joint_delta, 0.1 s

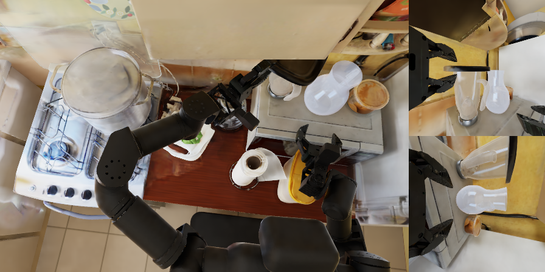R joints -10 -16 14 -146 -60 60 -79, 489 -193 339, 92 -26 -30, -27 -96 0, 93. L joints 51 131 48 -111 18 6 21, 615 33 511, 71 -71 0, 0 0 -100, 43. Camera 123 197 1244, 29 4 -96, 12 -99 0

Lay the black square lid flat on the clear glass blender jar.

R500500500500500500500499 L470439477448474499487500
